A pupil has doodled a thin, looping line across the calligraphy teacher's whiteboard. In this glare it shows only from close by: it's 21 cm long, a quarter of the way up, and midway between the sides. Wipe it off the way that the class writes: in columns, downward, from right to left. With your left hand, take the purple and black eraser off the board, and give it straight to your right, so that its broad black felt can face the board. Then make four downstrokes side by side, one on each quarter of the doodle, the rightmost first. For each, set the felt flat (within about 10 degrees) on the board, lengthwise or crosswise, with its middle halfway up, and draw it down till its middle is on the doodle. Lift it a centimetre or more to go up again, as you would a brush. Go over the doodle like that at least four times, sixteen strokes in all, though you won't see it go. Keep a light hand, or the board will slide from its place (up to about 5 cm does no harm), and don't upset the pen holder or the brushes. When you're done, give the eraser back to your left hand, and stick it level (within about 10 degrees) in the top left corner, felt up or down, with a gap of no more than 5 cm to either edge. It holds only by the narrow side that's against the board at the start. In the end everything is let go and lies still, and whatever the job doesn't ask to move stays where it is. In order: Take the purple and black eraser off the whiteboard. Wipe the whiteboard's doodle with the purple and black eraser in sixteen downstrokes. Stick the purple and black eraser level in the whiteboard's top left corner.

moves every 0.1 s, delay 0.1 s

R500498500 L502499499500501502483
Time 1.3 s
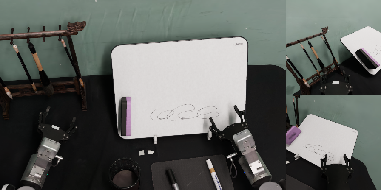C559 R561740382466505594589470534070e608719245 L446737380524507597589537475070e414713241

R500497499499499500500 L504499499500503505483
R500493498498498499500 L507497497500505510489
R501490498498498498500 L509495496500507514500
R500487498498497499500 L512493495500509516500
R500487497497497499500 L512493496500509516500
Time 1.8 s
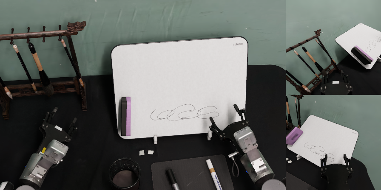C559 R561737381463508593588470538070e610717245 L449736379531512594580551468054e411710241

R501486497497498498500 L512493496500509516500
R500486497498497498500 L512493495500509517500
R500487497498497499500 L512493495500508517500
R501487498497497499500 L512493496500508516500
R500486498497497498500 L512493496500509516500
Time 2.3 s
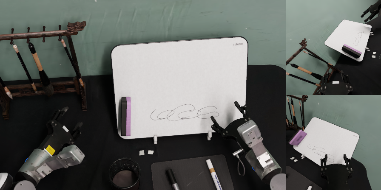C559 R560732379458515590585470544070e615714245 L456733376540523589554572456054e404704243

R501484499498498498500 L511492496500509517500
R500485498498497499500 L511492496500509517500
R500485498498497499500 L512492496501509516500
R501486499498497498500 L512492496501509516500
R500486498498497498500 L512492495500509516500
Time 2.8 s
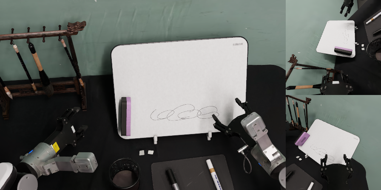C559 R560725378454520587581470550070e619710246 L462731373545537581522584450054e400697247

R500488498497497498500 L512491496500509516500
R499489498497497498500 L512492496500509516500
R500488499497497498500 L512492496501508516500
R500489498497496498500 L512491496501508516500
R501488498498496498500 L513492496500509516500
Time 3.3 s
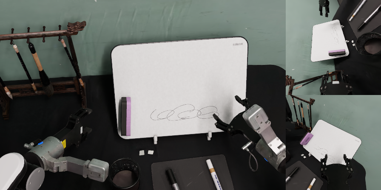C559 R559720376449528581576471558070e622706248 L468728370544553573484584448054e399691254

R501489498497497498500 L512491497501509516500
R500489498497497499500 L514493499501509516500
R500488498497496499500 L514495500500510516500
R501490499497496498500 L515497503500510516500
R501489499497497498500 L512499506501509516500
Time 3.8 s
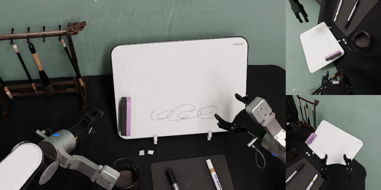C559 R559716375445534576571473565070e625702251 L474727369537566566451574453054e401688263

R500491498497497498500 L514500506500509516500
R499490497497496498500 L513500507500509516500
R499491497497496498500 L514499507501509515500
R500491498497497498500 L512501506500509516500
R499492498496497498500 L513501506500509516500
